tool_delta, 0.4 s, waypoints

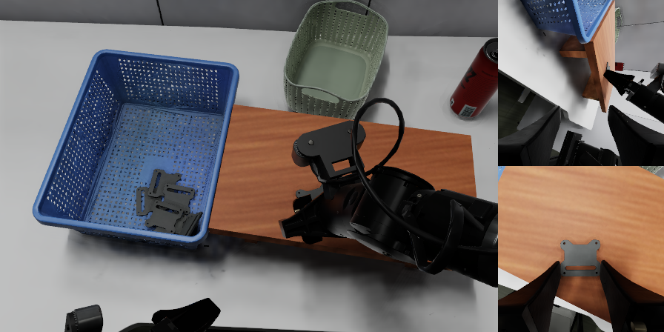R 97 557 244, -13 90 41, 95 -1 31, 49. L -54 546 97, 64 44 63, 31 -90 32, 58. Camera 691, 0 88 48, 100 0 0

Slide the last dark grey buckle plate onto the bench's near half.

R498428493501501498495 L500500500500500500499
